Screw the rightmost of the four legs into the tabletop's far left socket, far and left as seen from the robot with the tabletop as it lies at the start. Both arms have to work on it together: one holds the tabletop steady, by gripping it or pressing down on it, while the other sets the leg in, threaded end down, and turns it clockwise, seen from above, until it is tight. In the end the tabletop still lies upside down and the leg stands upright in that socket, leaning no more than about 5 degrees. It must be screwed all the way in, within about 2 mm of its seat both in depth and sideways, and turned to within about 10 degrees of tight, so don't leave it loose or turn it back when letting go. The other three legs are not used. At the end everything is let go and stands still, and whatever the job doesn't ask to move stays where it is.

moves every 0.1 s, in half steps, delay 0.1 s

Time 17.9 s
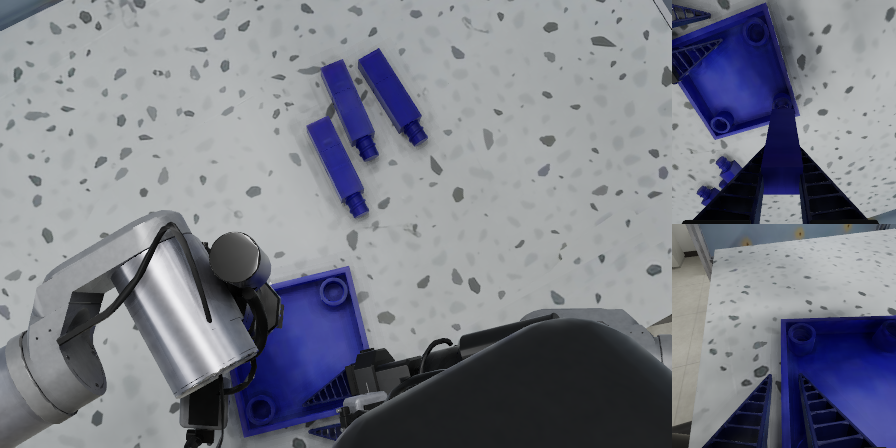C581 R493748233414547479476500597029e613683246 L473720263499600500400499507030e421651222

R496506498
hold
hold
hold
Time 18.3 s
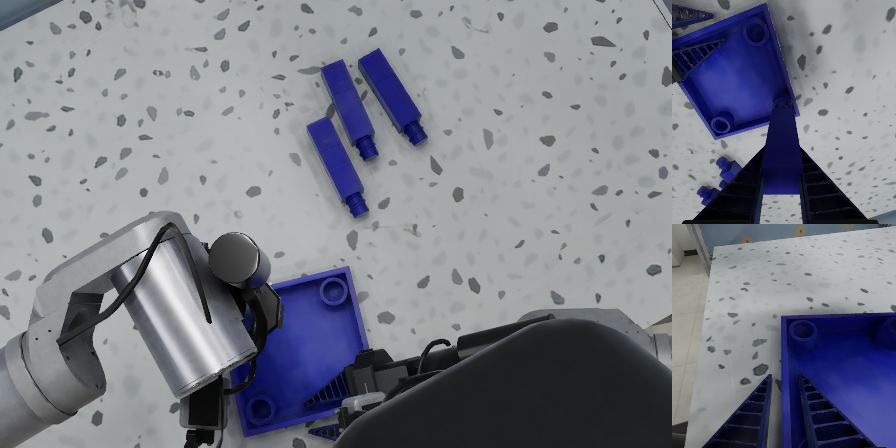C581 R492749233414547479476500597029e612683246 L473721263500600500400500507030e421651222

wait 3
R500498500500500500472
R500498500500500500472
R500500500500500500486
R500500500500500500495
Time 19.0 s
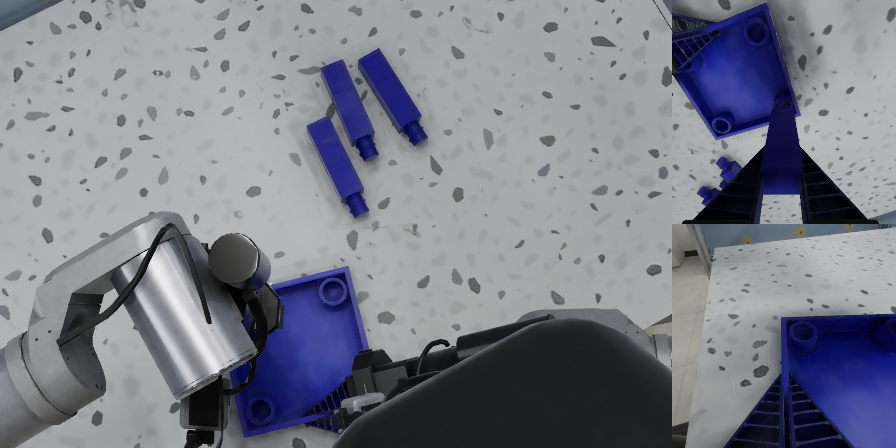C581 R492748233414547479476500597006e612683246 L473721263500600500400500507030e421651221

R500500500500500500495
R500500500500500500495
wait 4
L501506498
L501510498
L501512498
L500508500
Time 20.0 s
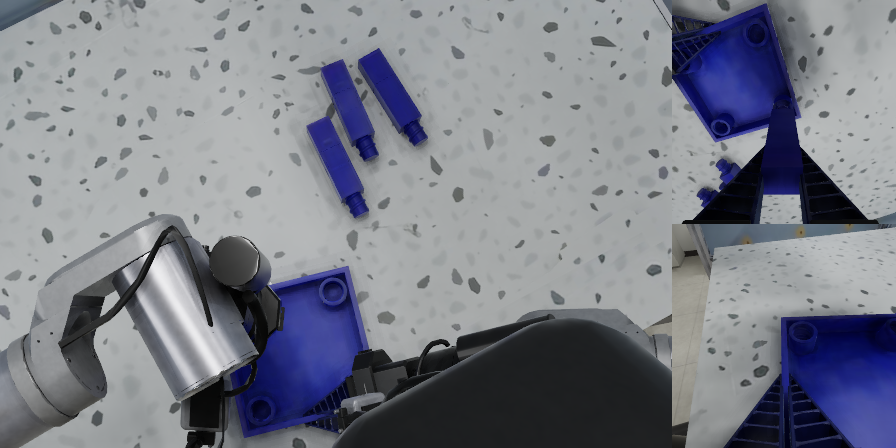C581 R492748233414547479476500597006e612683246 L473722262500600500400500507030e421651221

L500508500
L499510502
L500512500
L502512501
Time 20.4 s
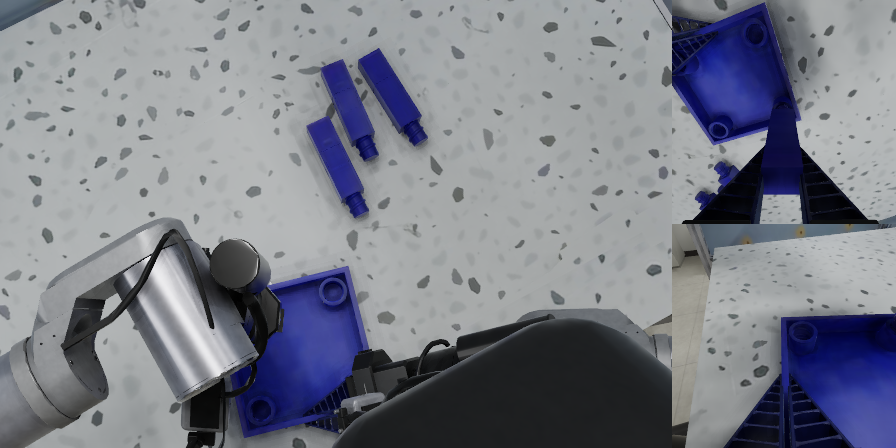C581 R492748233414547479476500597006e612683246 L473724262500600500400500507030e421652220

L502512501
L501512503
L501508503
L502510501
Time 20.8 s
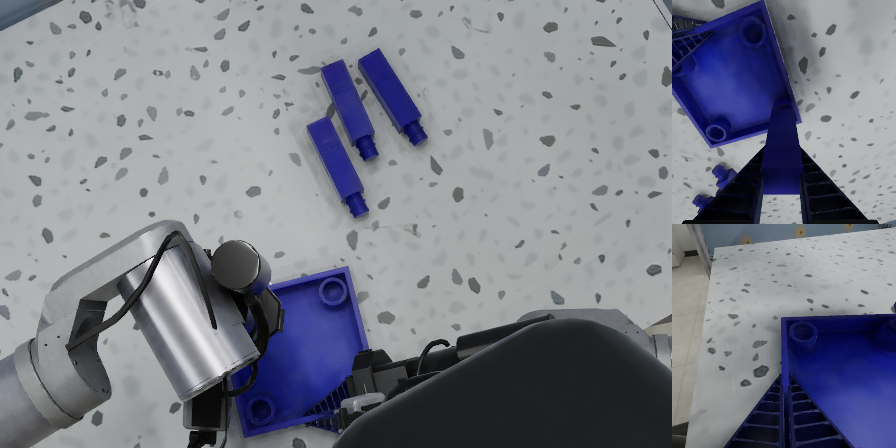C581 R492748233414547479476500597006e612683246 L473726262500600500400500507030e422653220

L502512501
L500512500
L500510500e503518493
L500510500e506518492
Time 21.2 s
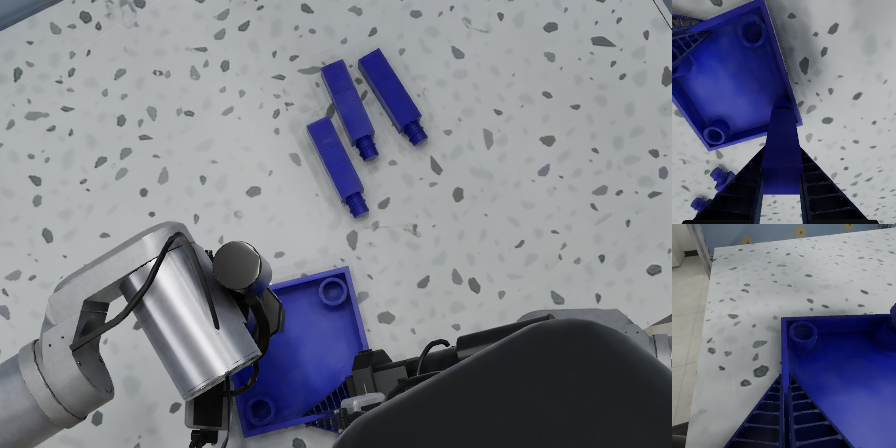C581 R492748233414547479476500597006e612683246 L473728262500600500400500508030e422655220

L502510501
L502508501
L500508500
L500510500
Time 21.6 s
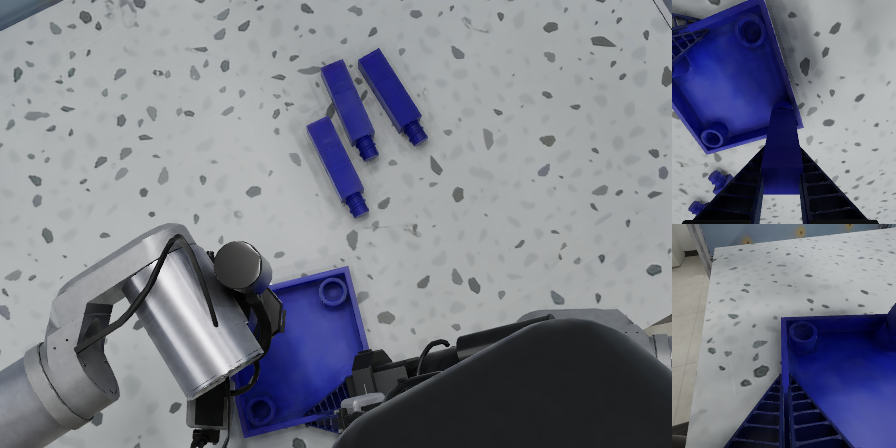C581 R492748233414547479476500597006e612683246 L473730262500600500400500508030e423656219

L500508500
L500500500
hold
L500500500
L500498500
hold
L500498500500518500490
L500498500500534500490
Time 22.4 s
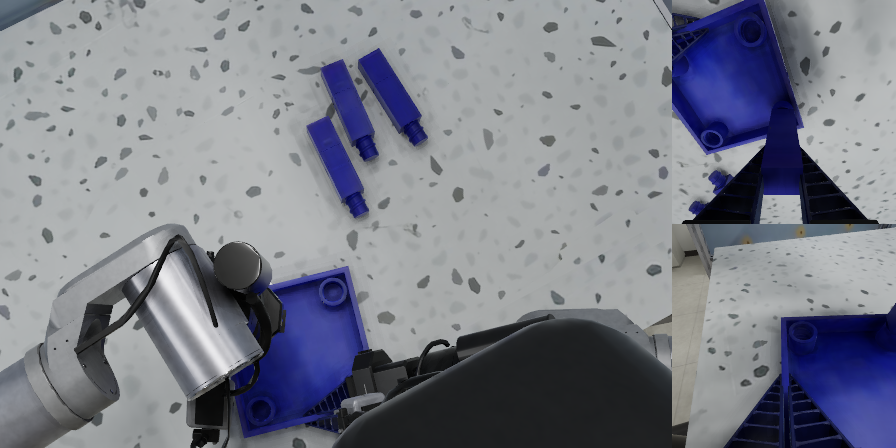C581 R492748233414547479476500597006e612683246 L473730262500600500401500514030e422656219

L500502500500538500490
L500506500500538500490
L500508500500536500490
L500506500498536499490
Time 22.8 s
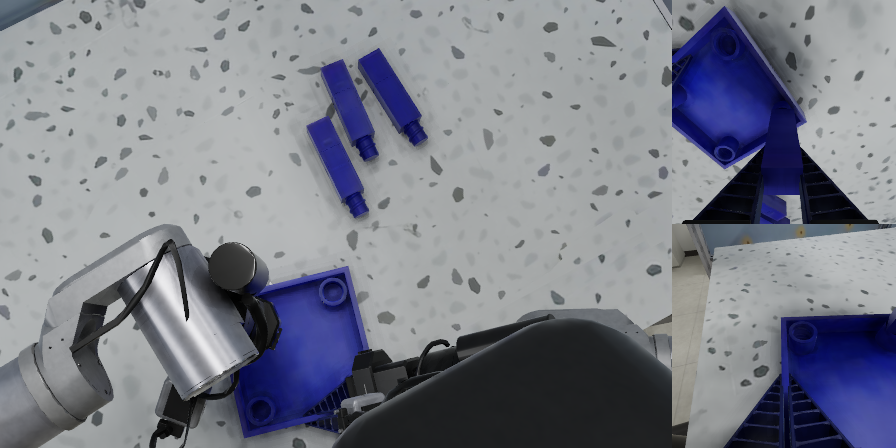C581 R492748233414547479476500597006e612683246 L473730263500600501409499542030e422654219

L501504498498538499490
L499500497500538500490
L499502497500554500490
L499500497498542499490
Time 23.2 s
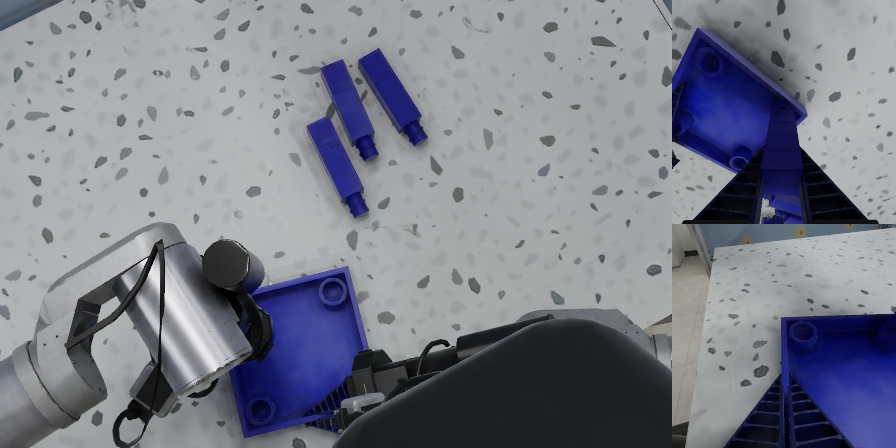C581 R492748233414547479476500597006e612683246 L473730263500600501425500566030e421653219

L501502498497536501490
L500506500499536502490
L500506500500538500490e503506499
L499504497498542499490e503506499
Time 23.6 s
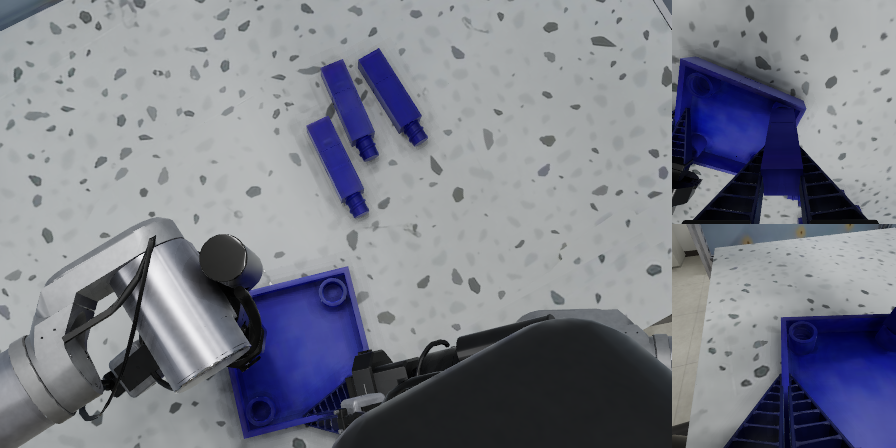C581 R492748232414547479476500597006e612683246 L473730263500600501446500584030e421651220

L500506500500540500490
L500502500499536502490
L498498499499536502490
L501506498499560502490
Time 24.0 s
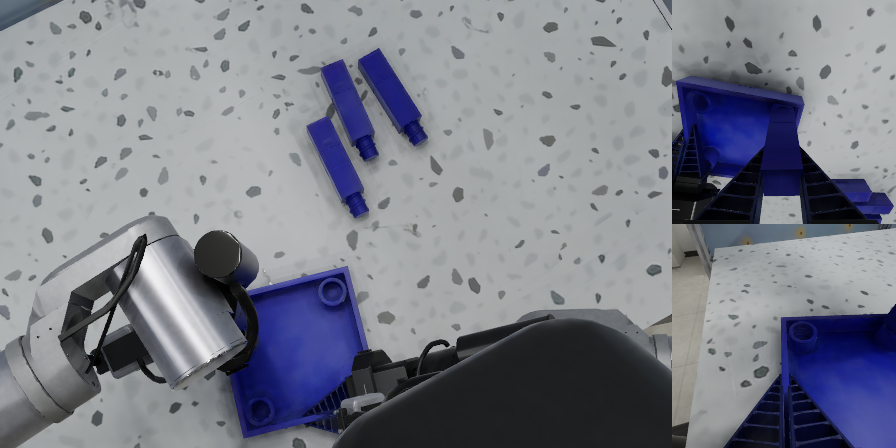C581 R492748232414547479476500597006e612683246 L473730263500600501471499596030e421651220

L500508500497544501490
L500500500500500500490
L500500500500500500469
L501500498500512500470
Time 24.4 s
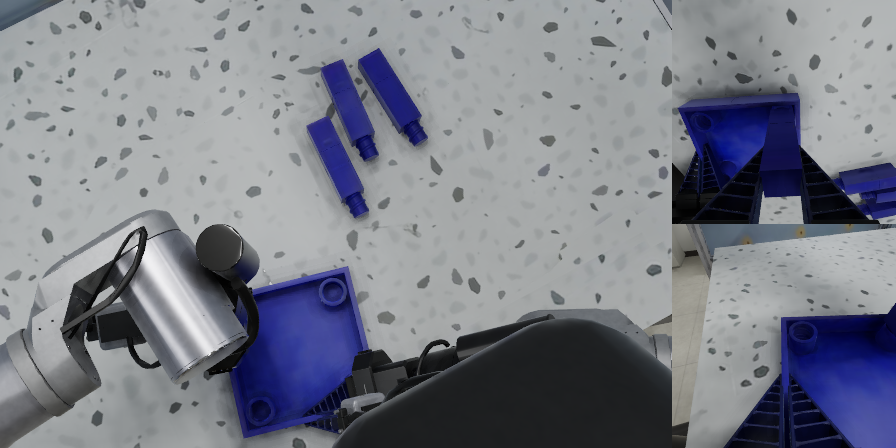C581 R492748233414547479476500597006e612683246 L473730263500600501486499599031e421650221

L500500500500504500469
hold
hold
R500500500500500500525 L500500500500502500527
R500500500500500500525 L500500500500502500527
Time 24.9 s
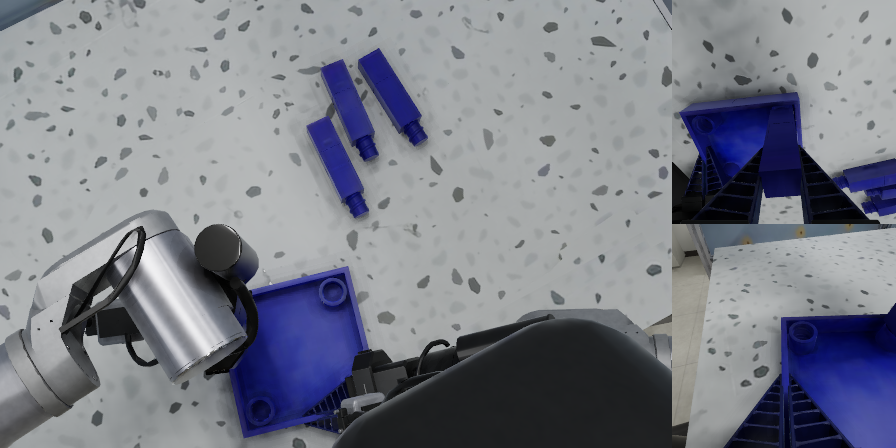C581 R492748233414547479476500597013e612683246 L473730263500600501488499599035e421650221

R500500500500500500517 L500500500500500500522
L500500500500498500505
hold
hold
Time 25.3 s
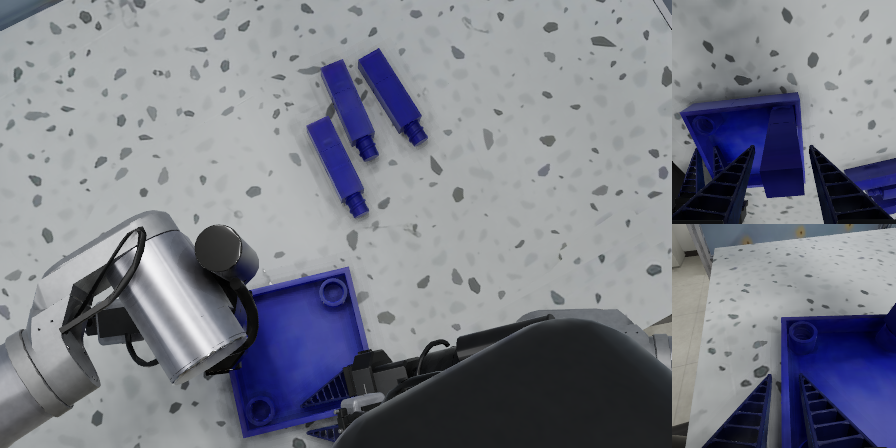C581 R492748233414547479476500597029e613682246 L473730263500600500488500599056e420649221

hold
R514476502 L499462502
R526452506 L499424502
R530440507 L500406509
R530438507 L499408506
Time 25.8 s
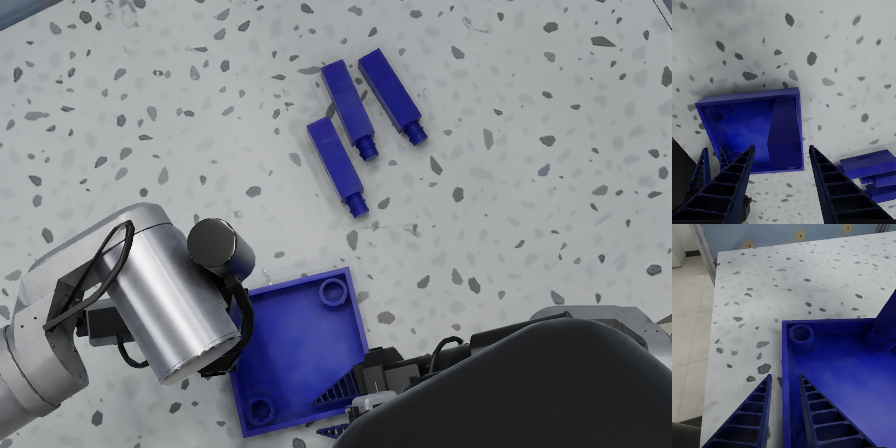C581 R496741234414547479476500597029e617679246 L473719262501600500487501599057e419645222

R518462504 L499444506
R504488500 L499482506
hold
hold
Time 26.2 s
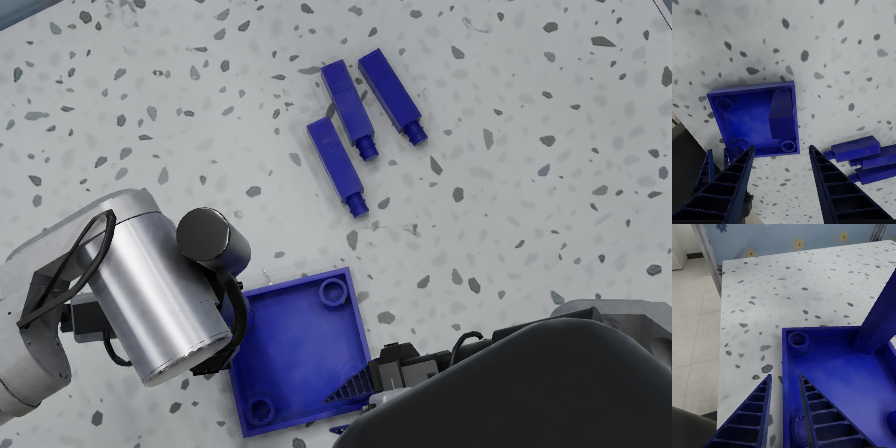C581 R499736234414547479476500597029e621676245 L473712263501600501487500599057e419640223

hold
hold
hold
hold
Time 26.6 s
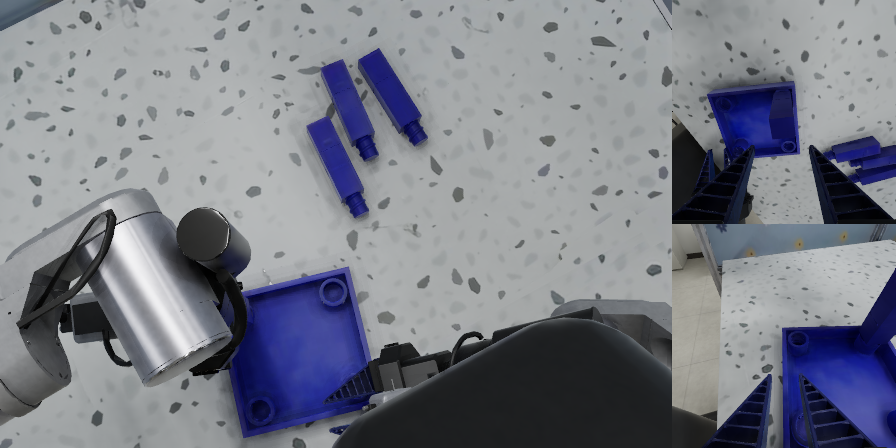C581 R499736234414547479476500597029e621676245 L473712263500600500487500599057e419640223

hold
hold
hold
hold
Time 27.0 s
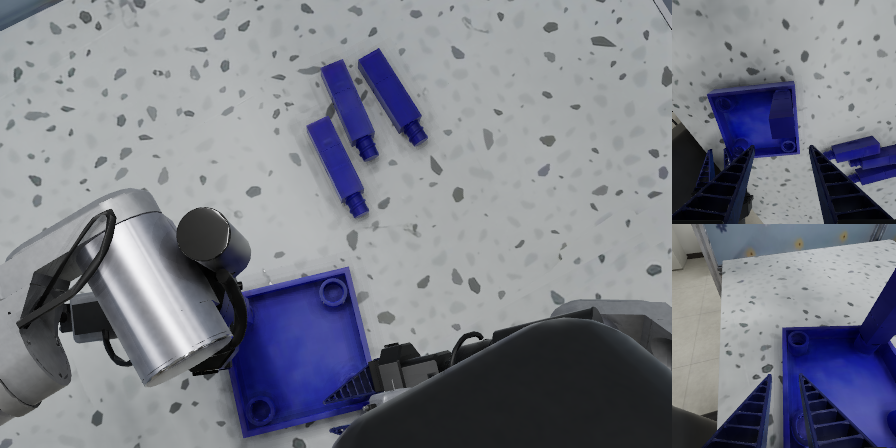C581 R499736234414547479476500597029e621676245 L473712263500600500487500599057e419640223

hold
hold
hold
hold
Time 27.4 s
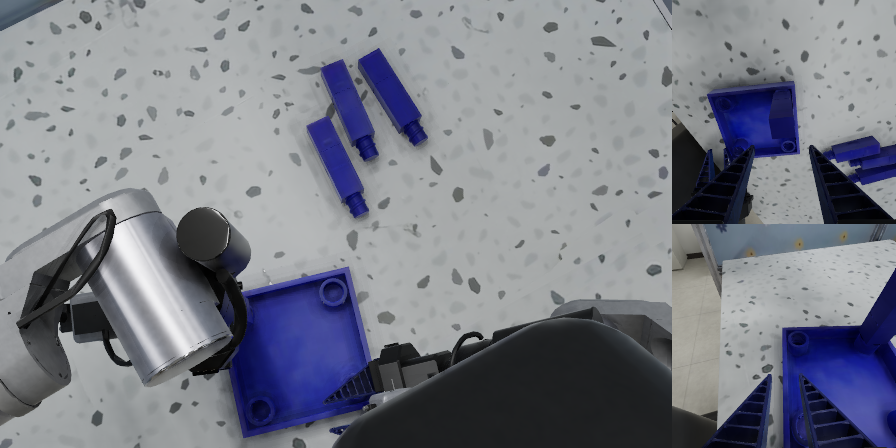C581 R499736234414547479476500597029e621676245 L473712263500600500487500599057e419640223

done
